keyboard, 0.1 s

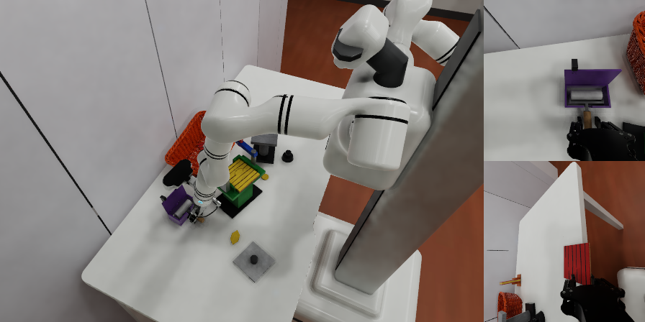R 429 892 843, -58 64 50, 60 75 -27, 34. L -146 889 516, -22 96 14, 53 0 85, 32. Camera 912, 0 77 64, 100 0 0

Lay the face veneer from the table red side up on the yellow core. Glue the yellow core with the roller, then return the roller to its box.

R> a2 r9 w1 x1 L> x2
